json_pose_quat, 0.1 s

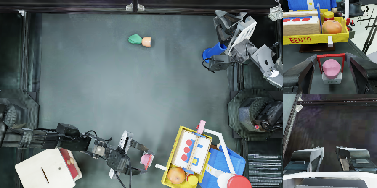R 281 -241 262, 80 53 -26, 21 15 97, 22. L -155 -42 117, -34 -92 -22, -94 35 0, 51. Camera -7 3 835, 11 -4 -99, -1 -100 4
{"right": {"position": [0.281, -0.241, 0.262], "rotation": [0.291, 0.371, 0.702, 0.534], "gripper": 0.022}, "left": {"position": [-0.155, -0.042, 0.117], "rotation": [0.513, 0.446, -0.640, 0.358], "gripper": 0.051}}

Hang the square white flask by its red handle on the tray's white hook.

{"right": {"rotation": [0.291, 0.372, 0.701, 0.535]}, "left": {"position": [-0.159, -0.053, 0.132], "rotation": [0.517, 0.445, -0.637, 0.359], "gripper": 0.040}}
